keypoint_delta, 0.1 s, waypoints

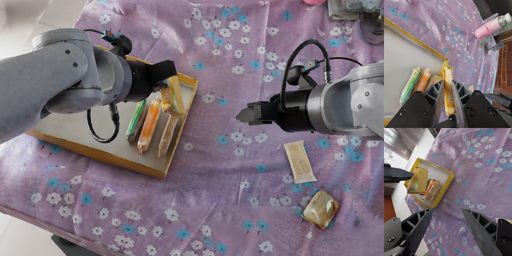R 138 711 322, -56 79 25, 83 50 25, 54. L -20 710 376, 47 81 35, 84 -53 9, 14. Camera 859, 4 92 39, 100 -4 0

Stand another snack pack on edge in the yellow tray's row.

R532508485498500502507503503 L492497506484514494488504498
